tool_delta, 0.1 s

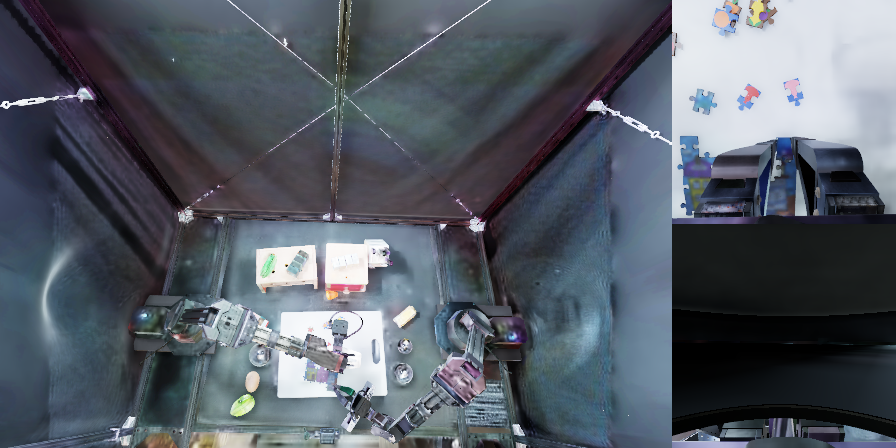R 43 1232 16, -77 35 54, -58 1 -82, 0. L 43 1219 106, 5 99 14, 99 -3 -11, 10. Camera 1252, 3 90 44, 100 -4 0

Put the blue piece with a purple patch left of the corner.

R504498501500501500500 L495490503502501499494
